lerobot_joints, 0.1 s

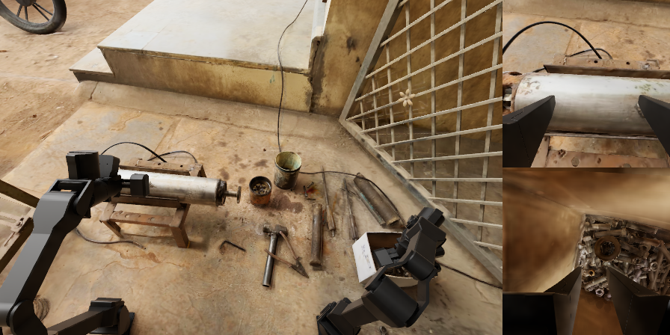R joints -48 91 61 -48 14 121, 181 -570 70, -4 -30 -95, -18 94 -29, 26. L joints -1 69 73 -45 0 0, 346 302 272, 75 -2 -66, -3 -100 0, 86. Camera -68 -68 863, 62 0 -78, 1 -100 1
{"right_j1.pos": -47.7, "right_j2.pos": 91.2, "right_j3.pos": 60.5, "right_j4.pos": -48.0, "right_j5.pos": 13.8, "right_j6.pos": 120.9, "right_grip.pos": 31, "left_j1.pos": -1.3, "left_j2.pos": 69.0, "left_j3.pos": 72.7, "left_j4.pos": -44.8, "left_j5.pos": 0.4, "left_j6.pos": 0.2, "left_grip.pos": 100}

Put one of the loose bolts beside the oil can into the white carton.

{"right_j1.pos": -47.7, "right_j2.pos": 90.6, "right_j3.pos": 70.4, "right_j4.pos": -58.1, "right_j5.pos": 13.9, "right_j6.pos": 121.2, "right_grip.pos": 31, "left_j1.pos": -1.3, "left_j2.pos": 69.0, "left_j3.pos": 72.7, "left_j4.pos": -44.8, "left_j5.pos": 0.4, "left_j6.pos": 0.2, "left_grip.pos": 100}
